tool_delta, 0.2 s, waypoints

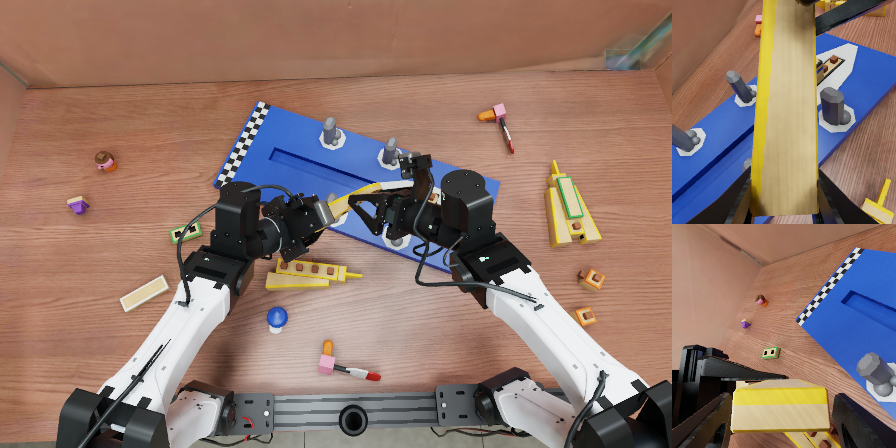R 45 664 296, -80 36 48, 58 68 45, 57. L -27 719 287, 73 48 49, 42 25 -87, 32. Camera 909, 0 93 36, 100 0 0

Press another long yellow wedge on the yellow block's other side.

R479508446500497502501 L500500500500499500486
